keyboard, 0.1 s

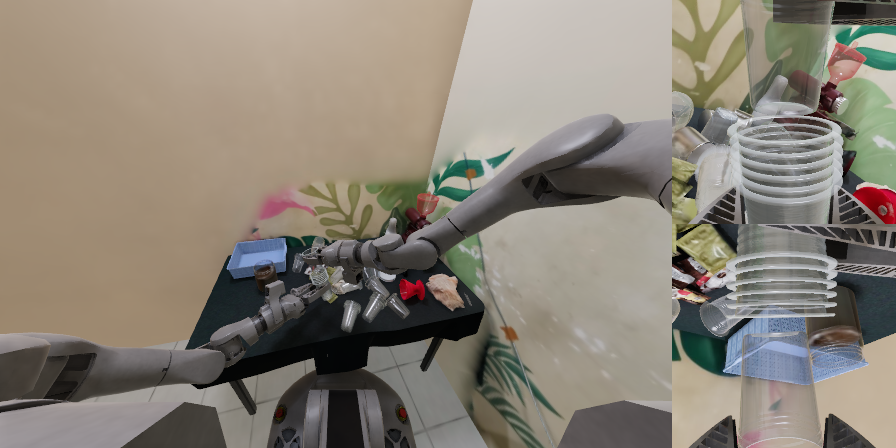R -88 454 551, -67 47 57, -65 -2 -76, 57. L -52 571 510, 71 10 69, 65 -47 -60, 57. Base. Camera 698, 0 50 86, 100 0 0

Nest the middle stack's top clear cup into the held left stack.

R> a1 f3 s2 k2 x1 L> x1
